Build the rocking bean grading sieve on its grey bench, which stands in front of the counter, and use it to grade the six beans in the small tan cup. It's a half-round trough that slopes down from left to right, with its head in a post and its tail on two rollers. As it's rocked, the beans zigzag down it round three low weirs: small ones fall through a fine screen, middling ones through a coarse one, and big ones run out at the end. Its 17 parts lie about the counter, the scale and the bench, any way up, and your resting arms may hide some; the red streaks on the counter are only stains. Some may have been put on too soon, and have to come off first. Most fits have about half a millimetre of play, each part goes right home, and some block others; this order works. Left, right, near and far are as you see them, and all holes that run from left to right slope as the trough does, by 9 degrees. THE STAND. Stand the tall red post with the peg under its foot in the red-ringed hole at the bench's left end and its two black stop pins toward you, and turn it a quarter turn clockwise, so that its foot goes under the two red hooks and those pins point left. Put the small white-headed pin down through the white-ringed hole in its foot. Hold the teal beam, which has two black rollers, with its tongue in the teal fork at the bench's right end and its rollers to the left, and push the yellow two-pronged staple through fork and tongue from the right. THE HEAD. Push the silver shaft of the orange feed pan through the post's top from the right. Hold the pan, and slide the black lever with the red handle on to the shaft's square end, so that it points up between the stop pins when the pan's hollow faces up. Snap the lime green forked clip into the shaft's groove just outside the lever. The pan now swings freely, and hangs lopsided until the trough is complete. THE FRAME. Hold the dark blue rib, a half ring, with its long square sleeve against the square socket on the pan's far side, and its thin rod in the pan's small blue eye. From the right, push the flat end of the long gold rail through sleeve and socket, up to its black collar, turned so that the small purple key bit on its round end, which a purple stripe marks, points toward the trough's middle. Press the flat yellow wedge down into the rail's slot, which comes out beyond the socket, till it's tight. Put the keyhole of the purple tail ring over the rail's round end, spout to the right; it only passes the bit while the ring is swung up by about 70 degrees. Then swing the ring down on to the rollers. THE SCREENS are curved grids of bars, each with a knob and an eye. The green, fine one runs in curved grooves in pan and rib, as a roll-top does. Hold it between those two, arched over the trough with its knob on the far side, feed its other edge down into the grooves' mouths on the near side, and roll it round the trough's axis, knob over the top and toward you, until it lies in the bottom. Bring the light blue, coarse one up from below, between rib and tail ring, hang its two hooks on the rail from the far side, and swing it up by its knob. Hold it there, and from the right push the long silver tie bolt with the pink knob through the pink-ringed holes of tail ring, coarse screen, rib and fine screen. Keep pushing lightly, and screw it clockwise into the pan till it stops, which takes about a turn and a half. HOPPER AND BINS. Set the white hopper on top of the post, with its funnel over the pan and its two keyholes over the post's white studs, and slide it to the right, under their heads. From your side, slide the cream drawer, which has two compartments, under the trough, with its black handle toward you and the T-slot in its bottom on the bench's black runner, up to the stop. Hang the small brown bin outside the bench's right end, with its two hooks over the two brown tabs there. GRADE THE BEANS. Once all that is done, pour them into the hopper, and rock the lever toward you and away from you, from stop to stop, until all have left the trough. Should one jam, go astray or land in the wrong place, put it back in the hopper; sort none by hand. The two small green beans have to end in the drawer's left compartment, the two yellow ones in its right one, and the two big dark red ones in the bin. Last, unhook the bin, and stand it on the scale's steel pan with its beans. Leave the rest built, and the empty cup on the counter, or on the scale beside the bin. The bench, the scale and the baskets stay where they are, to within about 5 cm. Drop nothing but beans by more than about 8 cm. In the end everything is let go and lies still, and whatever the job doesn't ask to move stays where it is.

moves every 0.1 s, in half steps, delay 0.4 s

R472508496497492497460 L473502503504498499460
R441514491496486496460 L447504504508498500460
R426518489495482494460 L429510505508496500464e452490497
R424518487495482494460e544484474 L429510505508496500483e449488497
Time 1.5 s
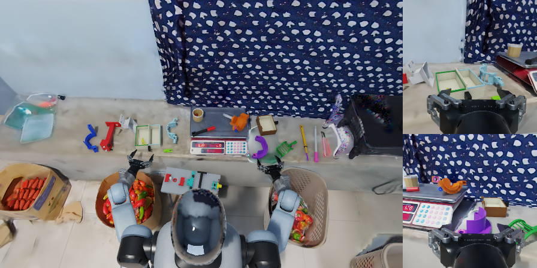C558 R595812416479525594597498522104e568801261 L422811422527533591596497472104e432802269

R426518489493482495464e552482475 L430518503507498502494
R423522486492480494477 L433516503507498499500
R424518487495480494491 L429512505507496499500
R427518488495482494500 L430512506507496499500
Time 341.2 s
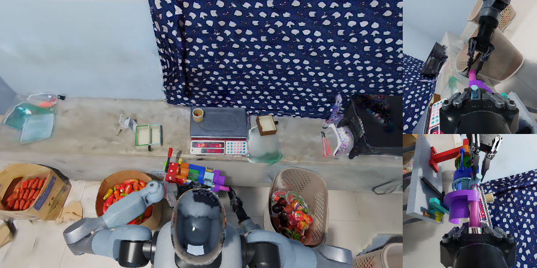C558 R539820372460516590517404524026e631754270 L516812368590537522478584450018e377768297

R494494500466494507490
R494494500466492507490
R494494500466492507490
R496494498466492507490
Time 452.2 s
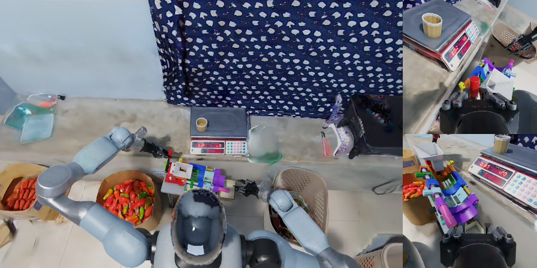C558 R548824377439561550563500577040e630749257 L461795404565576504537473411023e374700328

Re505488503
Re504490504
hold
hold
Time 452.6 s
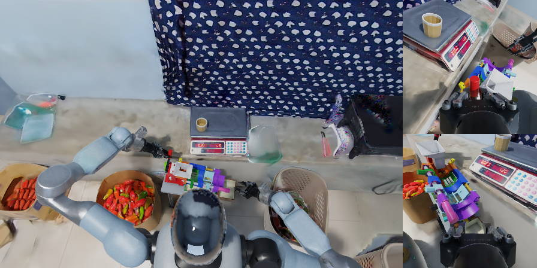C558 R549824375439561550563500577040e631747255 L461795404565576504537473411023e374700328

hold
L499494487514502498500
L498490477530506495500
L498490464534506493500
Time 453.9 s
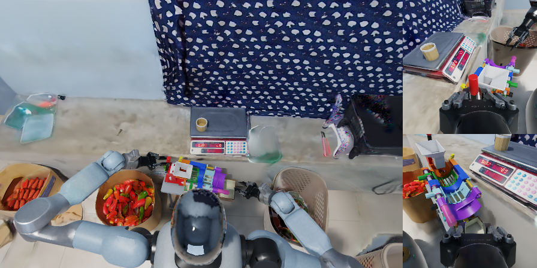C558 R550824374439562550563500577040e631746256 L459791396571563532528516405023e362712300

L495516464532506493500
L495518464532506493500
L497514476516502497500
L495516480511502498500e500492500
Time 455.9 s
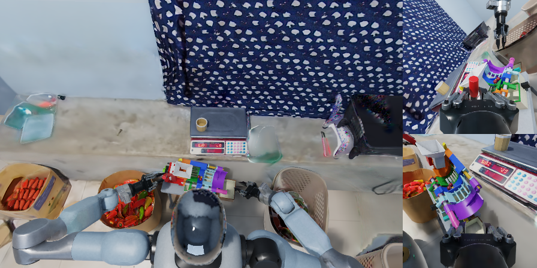C558 R550824374439562550563500577040e631746256 L457796381582522552523571434023e360718286

hold
L501494510483498502500
L505484520467494505500
L511470528467494505500
L515464529469494504500
L514466533468494507500
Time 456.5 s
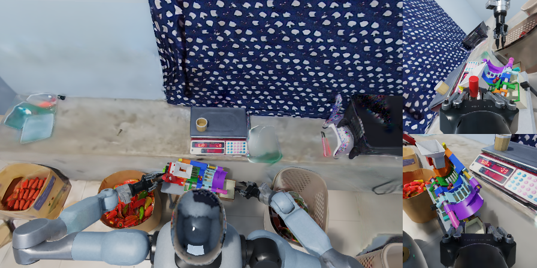C558 R550824374439562550563500577040e631746256 L457797381582524552523569431023e360718286

L512468535467494505500
L514472536469496504500
L512478537470496505500
L509482540468494507500
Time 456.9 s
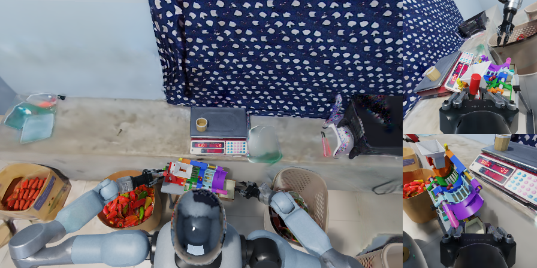C558 R550824374439562550563500577040e631746256 L458796385578543546524548416023e360719282

L508484541467494508500
L506486543467494508500
L505488544467494505500
L505492544467492505500e520486576
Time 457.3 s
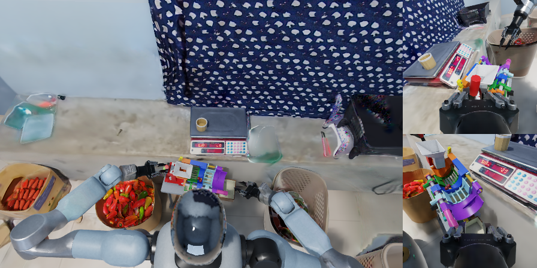C558 R550824374439562550563500577040e631746256 L460793390574557536526525407023e360717291

L503496545468492507500e524490575
L505500544467492505500
L502502544466494507500
L501506543467494508500
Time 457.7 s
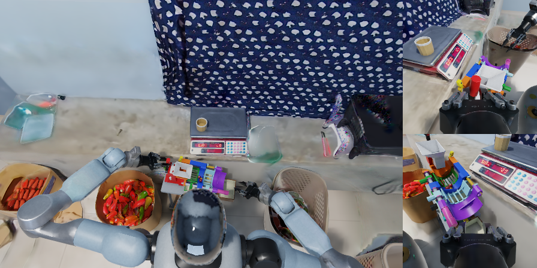C558 R550824374439562550563500577040e631746256 L461793396570569521530500404023e363711307

L499508544467492508500
L498504531483494505500
L497506530484494503500
L497510524477494504500
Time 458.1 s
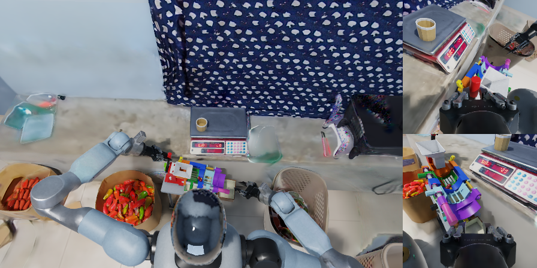C558 R550824374439562550563500577040e631746256 L462794401566575505534476409023e369708322

L498512528481494506500
L497506521490496504500e531474531
L498506515491498502500e532470530
L495506515488498505500
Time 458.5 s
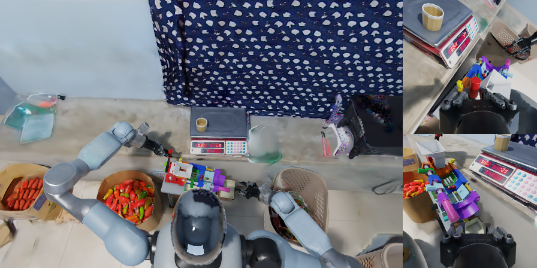C558 R550824374439562550563500577040e631746256 L462796405563577493538461416023e376705334

L495508518486496505500
L496510520486494505500
L498510518489496502500e542482535
L498504513e530480521
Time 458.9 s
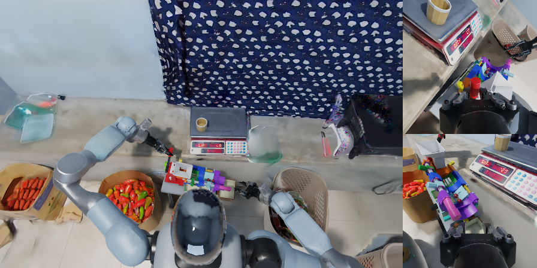C558 R550824374439562550563500577040e631746256 L462797407562577485540453421023e384702342

L492502509
L495498507
L497498505
L497498505
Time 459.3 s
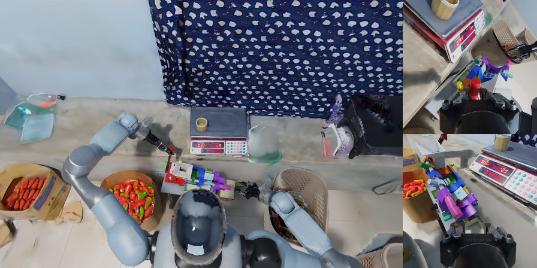C558 R550824374439562550563500577040e631746256 L463799409561576479542446428023e390701348

L497498505
L497498505
L498500504
hold
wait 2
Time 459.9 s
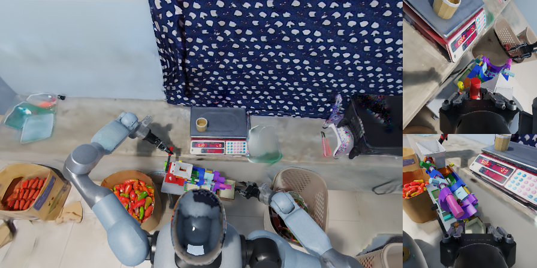C558 R550824374439562550563500577040e631746256 L462799410561577479543446428023e391700349

L500490492516502499500
L500482482531504496500
L505474466536508492500
L511476458536510492500
L514478455536510492500e446498425
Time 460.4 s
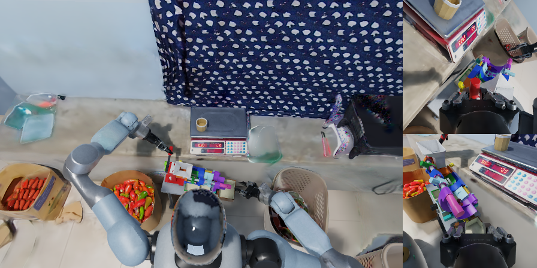C558 R550824374439562550563500577040e631746256 L462799410560577481543448426023e390700347

L514480455535510491500e450506424
L513484451533510492500
L511486450533510492500
L511490450533510492500
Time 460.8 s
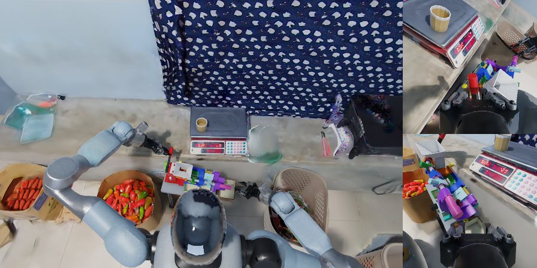C558 R550824374439562550563500577040e631746256 L460795407563578504539473412023e376699330

L511492450533510492500
L510496448533510492500
L510500448533510492500
L510504448533510492500
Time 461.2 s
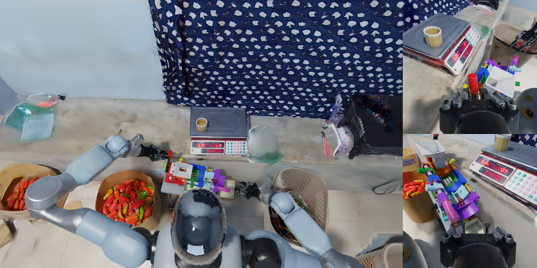C558 R550824374439562550563500577040e631746256 L459793403566573519534493406023e367703316

L507506448532510493500
L507510448532510493500
L507514451532508493500
L505518452532508493500
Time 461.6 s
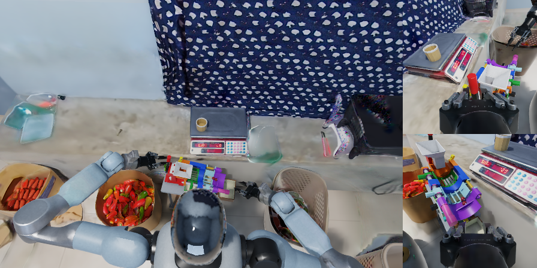C558 R550824374439562550563500577040e631746256 L459791397570562534529519406023e361711298

L503520452532510493500
L505518463514506495500e499496484
L504518472513504496500e499488499
L506512476521506497500
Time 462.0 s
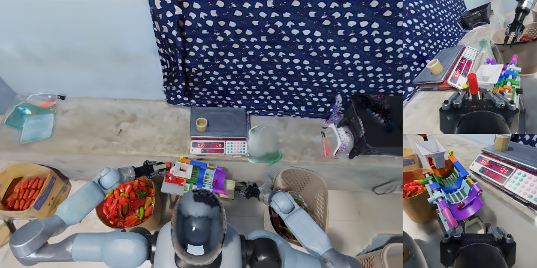C558 R550824374439562550563500577040e631746256 L458791390575546547525546415023e360720283

L500518473517506495500
L501516480509504498500
L501514486507504499500
L502510485511504498500
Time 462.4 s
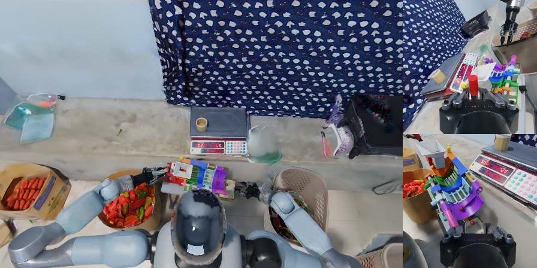C558 R550824374439562550563500577040e631746256 L458793385578535552524559423023e360720279

L501514483511504498500
L501516483511504498500
L501516483511504498500
L502512487
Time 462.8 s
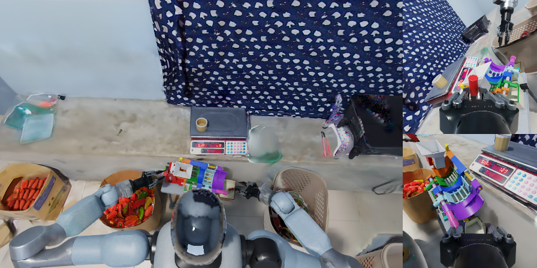C558 R550824374439562550563500577040e631746256 L457794383580530553524565428023e360720280

L503510492
L504504496
L503504495
L505504493
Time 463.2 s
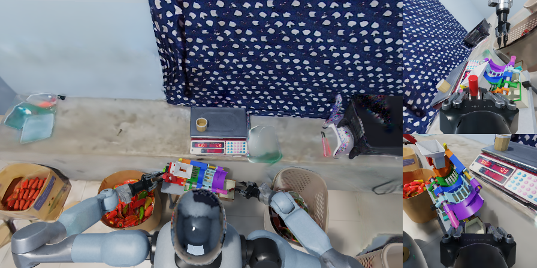C558 R550824374439562550563500577040e631746256 L457796381581523554524571434023e360719283

L506504495
L504502496
L503502497
hold
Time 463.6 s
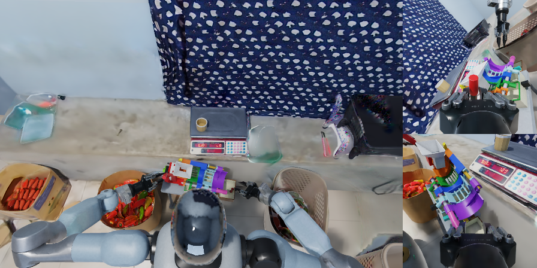C558 R550824374439562550563500577040e631746256 L457796381581523554524571434023e360719284

hold
hold
hold
hold
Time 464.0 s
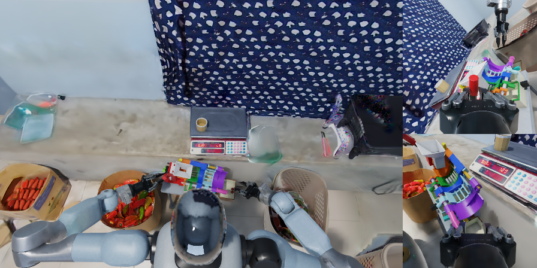C558 R550824374439562550563500577040e631746256 L457796381581523554524571433023e360719284

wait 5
L504492507486498505500
L506484516471496507500
L507474526470494505500
L507470532471494504500
L508470533471494504500
L507472534470492505500
L506474537470494505500
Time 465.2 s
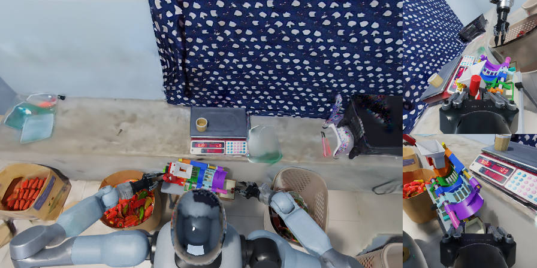C558 R550824374439562550563500577040e631746256 L458797382579535550523560423023e360720280

L506476537470494505500
L505480539471494507500
L505482539473494506500
L501484528486496502500
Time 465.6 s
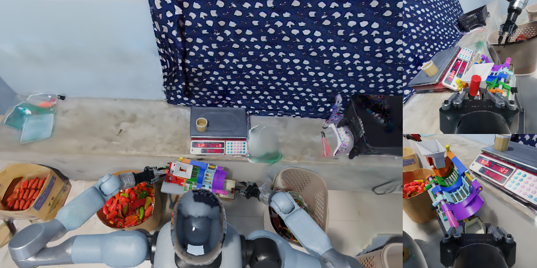C558 R550824374439562550563500577040e631746256 L459794386575550543525540412023e360719283

L498486528486496502500
L498492528480494505500
L500492530483496505500
L497490521493496501500e503500519
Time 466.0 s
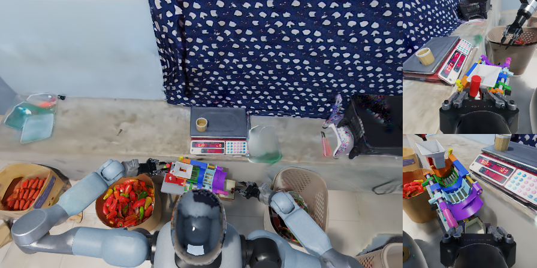C558 R550824374439562550563500577040e631746256 L461793391572561533526521406023e360715294

L496492522493496501500e503504516
L497494521487494501500
L499494525487496504500
L499494525487496504500
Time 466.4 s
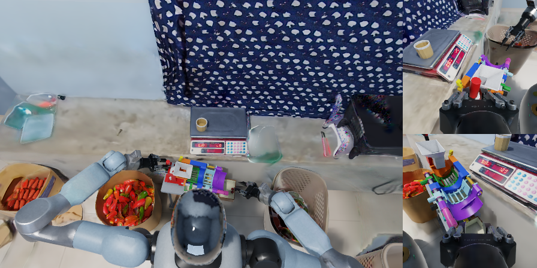C558 R550824374439562550563500577040e631746256 L461793394569567526528509404023e362712302

L496494522491496502500
L496492517497496500519
L495492512501496499519
L497492511503498500514
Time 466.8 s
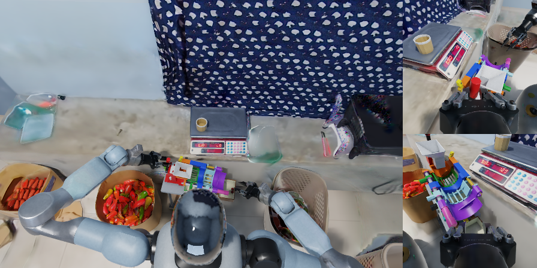C558 R550824374439562550563500577040e631746256 L462793396568570521529500404023e363711307

L498492510
L500490508
L500492506
L498496504
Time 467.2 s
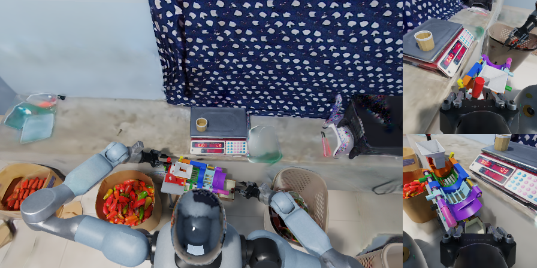C558 R550824374439562550563500577040e631746256 L461793397567572519530497405039e364710310

hold
hold
hold
hold
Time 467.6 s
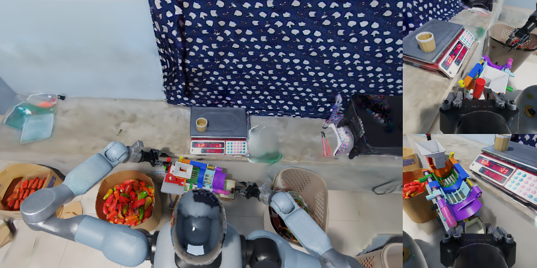C558 R550824374439562550563500577040e631746256 L461792398567572520531498405042e364710310

R493528493499486499480 L480480496
R487558485499472499480 L459460491
R498554491497480497486 L466464495
R499554493497480497500 L474486480503500503500
R492560488499472499500 L471500459502502509500
R499552493499480499500 L481502461500502506500
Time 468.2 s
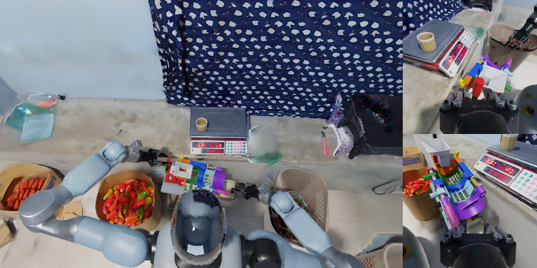C558 R547828373435562545557500582028e632747258 L458790397567572520531497405042e363710307

R499546496499484499500 L505522463501502507500
R492550491499478499500 L515548457501502513500
R492556491497476497500 L523558445499502511500
R495554494497478497500 L525560450499502511500
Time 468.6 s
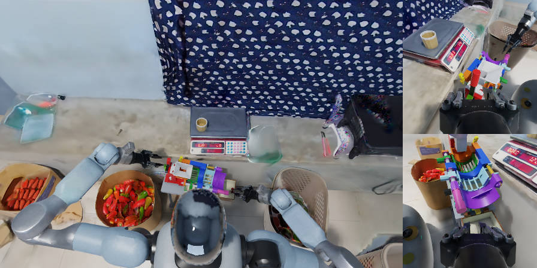C558 R546839370429563532541500591020e630753264 L451787393564574521531500405042e361713298

R493554493499478499500 L527564452499502511500
R493556490499476499500 L529564455499502511500
R499534496499488499500 L531564454497500511500
R504512504 L532564458497500511500
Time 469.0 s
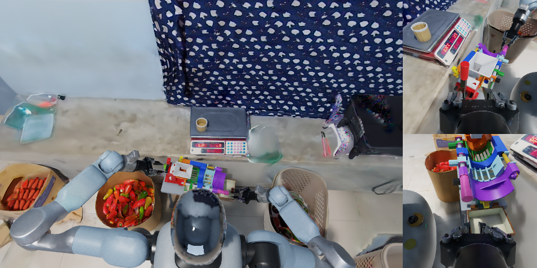C558 R543849367426565519526501597020e627760270 L453795386558578523531504405042e360715295

R503502503 L532564458498500510500
L532566458499500511500e508508539
L532568458497500511500e510510547
L535566458498500510500
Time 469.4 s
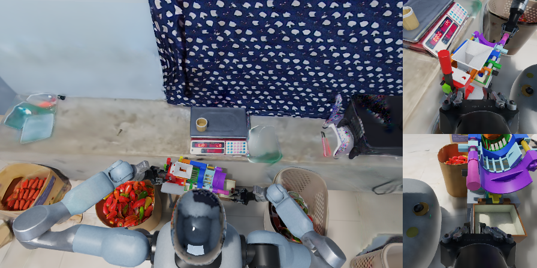C558 R542857365425565509513501599020e624766275 L457807379551583524532508406042e361715298

L532564461499500511500
L532566455497500511500
L532566458498500510500
L531566459498500510500
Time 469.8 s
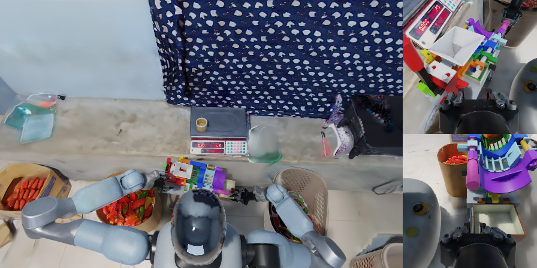C558 R542857365425565510514501599020e624766275 L463820374544586526533511406042e363715306

L532566458497498511500
L531566459499498511500
L530566462499498511500
L528566462499496511500e558544577
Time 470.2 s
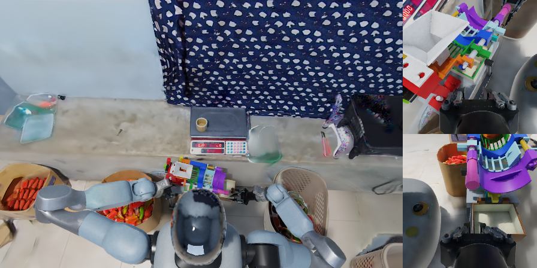C558 R542857365425566510514501599020e624766275 L468832368536589528534515407042e368718320

L527560468501498510500e563540573
L517542471500500508500
L514534480501498507500
L514532482501496507500
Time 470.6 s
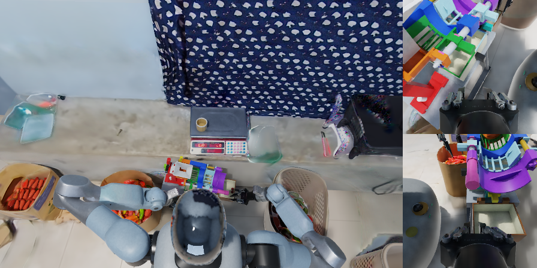C558 R542857365425566510514501599020e624766275 L474845362528592529536518409042e376726333

L514532480e549516542
L512526484500498503500e549504545
L506520492503500506500
L508516491
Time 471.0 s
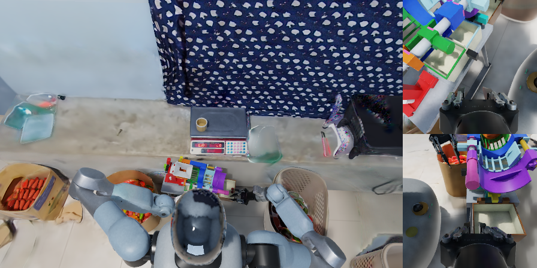C558 R542857365425566510514501599020e624766275 L477853358521593531537522410042e385733343

L506516489498500504500
L505516490e535502527
L509514492501498501500e541498531
L503512495
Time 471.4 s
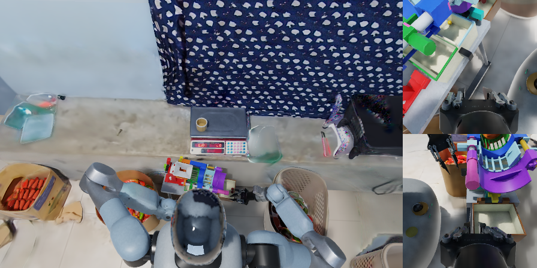C558 R542857365425566510514501599020e624766275 L479857356518593532538524411042e393735350

L503508495
L500506494
L500504494
L500502494
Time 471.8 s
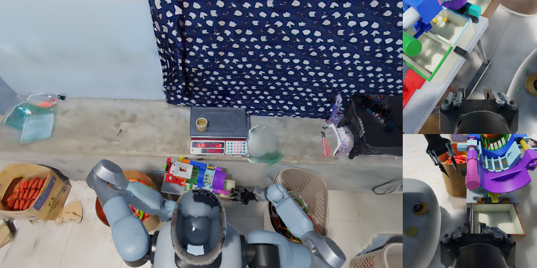C558 R542857365425566510514501599020e624766275 L480860355516593533539525411042e398736354

L500502494
L500502494
L502502496
hold
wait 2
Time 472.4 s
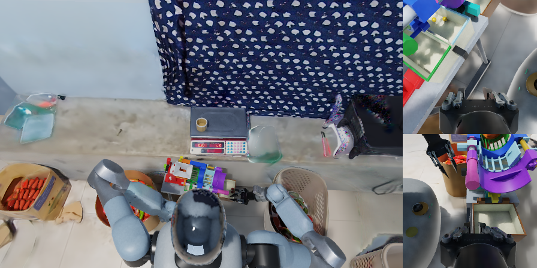C558 R542857365425566510514501599020e624766275 L480861354516593533539525411042e399737354

L491522502
L484540503
L477544502
L487526501
L491520502e512504508
L494520503e514504509
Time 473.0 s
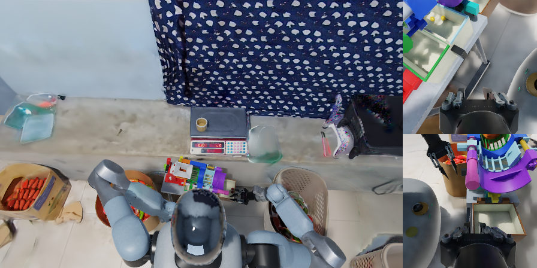C558 R542857365425566510514501599020e624766275 L480863354516593533539525411042e399738354

L490520504
L491518505
L493516501
L493514501
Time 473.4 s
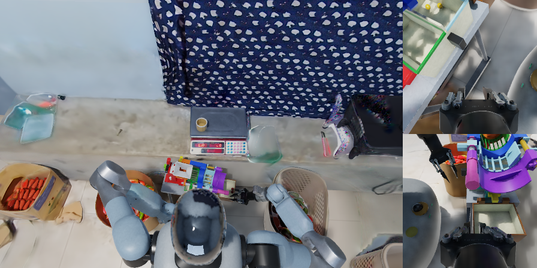C558 R542857365425566510514501599020e624766275 L478869354516593533539524411042e400740354

L494514500
L494516500
L496510501
L499504501
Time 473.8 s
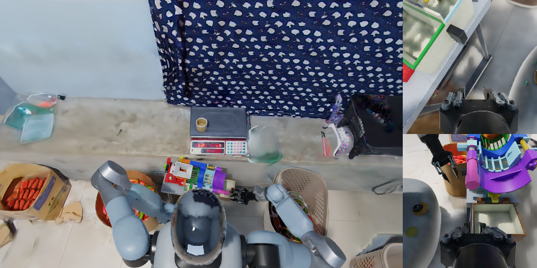C558 R542857365425566510514501599020e624766275 L476872355516593533539525411042e401741354

hold
hold
hold
L484466515499502499500
